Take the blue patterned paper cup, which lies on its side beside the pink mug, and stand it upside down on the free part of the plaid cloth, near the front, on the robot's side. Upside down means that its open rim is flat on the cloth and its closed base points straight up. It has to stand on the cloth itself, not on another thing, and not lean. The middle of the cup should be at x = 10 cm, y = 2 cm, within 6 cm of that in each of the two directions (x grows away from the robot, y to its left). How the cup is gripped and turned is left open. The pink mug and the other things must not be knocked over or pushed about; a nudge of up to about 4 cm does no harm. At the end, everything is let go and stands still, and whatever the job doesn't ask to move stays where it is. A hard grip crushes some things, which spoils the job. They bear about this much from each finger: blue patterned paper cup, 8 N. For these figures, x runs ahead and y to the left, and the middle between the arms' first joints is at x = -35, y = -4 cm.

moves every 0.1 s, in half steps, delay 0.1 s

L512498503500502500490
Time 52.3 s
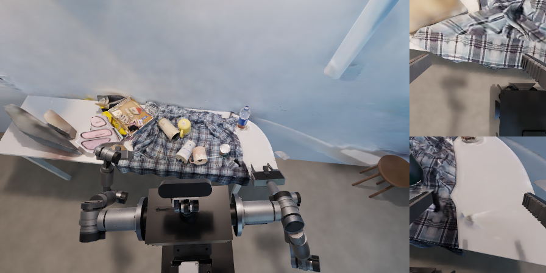C562 R577803368494562578600501507092e600781244 L377802378498596529600501504092e373786321

L528496509498504499490
L555490518496508499495
L581486526496512499500
L600484534496516499500
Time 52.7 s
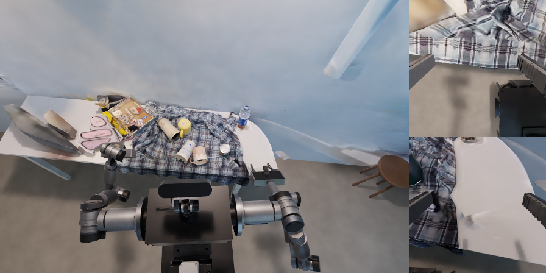C562 R577803368494562578600501507092e600781244 L387801381500596527600501497084e378784326

L609484535494518501500
L612486538494518501500
L614488539494518501500
L615490537494518501500
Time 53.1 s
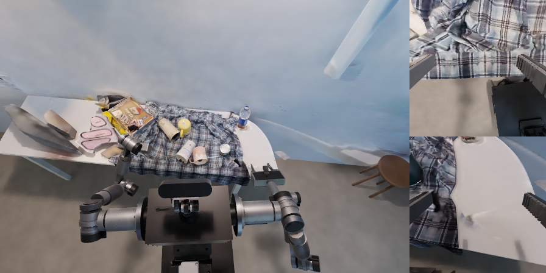C562 R577803368494562578600501507092e600781244 L407799387501597523599502485084e389779334

L612492535494516498500
L613496536494518498500e551456535
L613498536494518501500e550452534
L613502536494518501500
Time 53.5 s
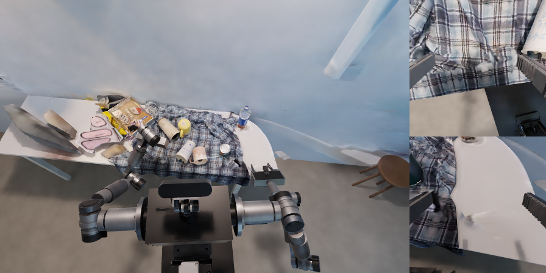C562 R577803368494562578600501507092e600781244 L430798395503598518596502472084e401770342

L613504536496518499500
L610510534493516500500
L602518531493516500500
L589520526496514499500
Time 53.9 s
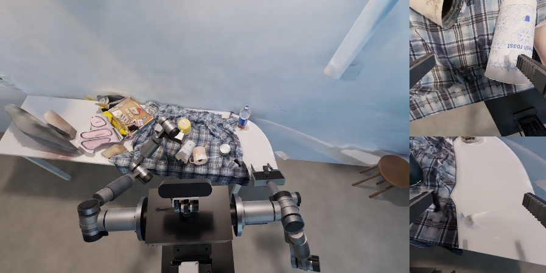C562 R577803368494562578600501507092e600781244 L453801403504599512592501460084e412759347

L570524521497512501500
L544518513498508499500
L527514506
L519506503
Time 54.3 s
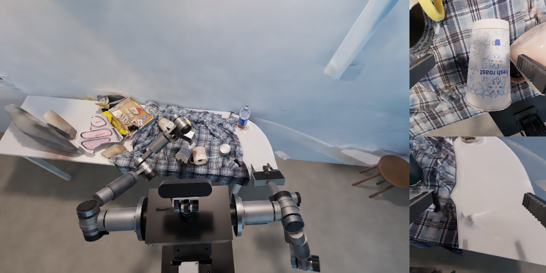C562 R577803368494562578600501507092e600781244 L465806407505599510588500453084e420751349

L512504501500502500500
L506500499
L504498498e496492507
L504498498e496492507
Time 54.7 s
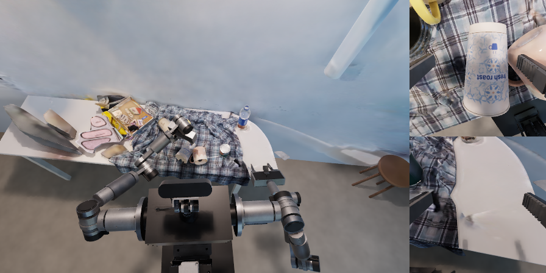C562 R577803368494562578600501507092e600781244 L467807407505599510588500452084e421750349

hold
hold
hold
hold
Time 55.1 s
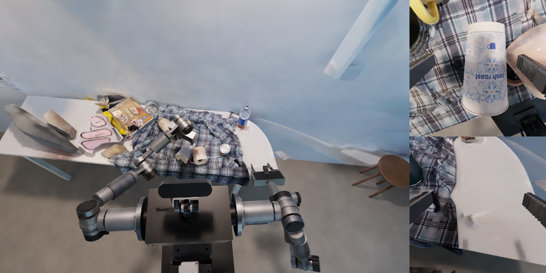C562 R577803368494562578600501507092e600781244 L467807407505599510588500452084e420749349

L507508504
L513516509499500497500
L518536510500498490500
L519556511500498486500
L514568507500500490500
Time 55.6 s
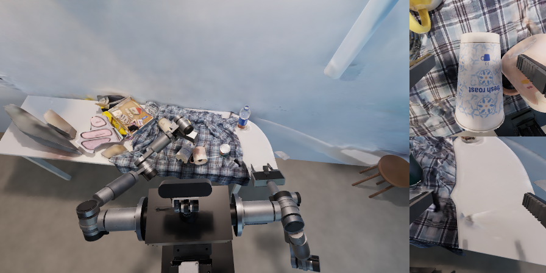C562 R577803368494562578600501507092e600781244 L471812409510599510588496452084e421750349

L512570508501500496500
L508556506
L506544502
L505530503
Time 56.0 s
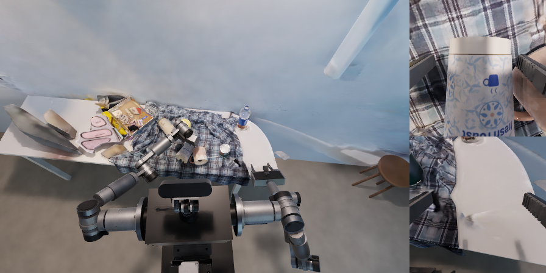C562 R577803368494562578600501507092e600781244 L472825411513599510588493453083e420753347

L503522502
L503512502e492498504
L502508501e491498506
hold
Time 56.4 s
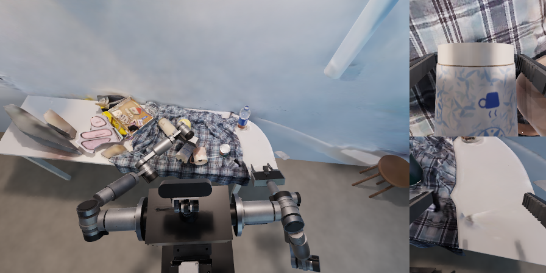C562 R577803368494562578600501507092e600781244 L474830411513599510587493452083e421752347

hold
hold
hold
L499500502500500500478
L495500504500500500478
